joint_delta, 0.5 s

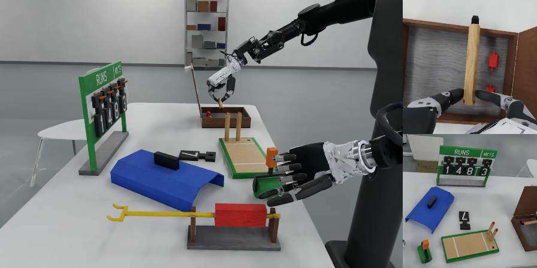R joints 52 -47 12 58 -87 6 16, 475 -317 80, -1 31 -95, 97 25 7, 12, tips -1 109 196, -2 156 203, -11 117 143, -31 122 144, -48 130 145. L joints -34 70 -1 -97 -148 5 25, 355 354 83, 79 32 -52, 9 -90 -42, 67, tips 26 86 198, 27 178 208, 31 119 145, 49 121 142, 66 128 140. Camera 427 808 370, 10 -93 -36, -99 -11 1

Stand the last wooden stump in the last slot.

R549489444784352523225490t500500500i500500500r500500500 L500500500500500500500504t500500500i500500500
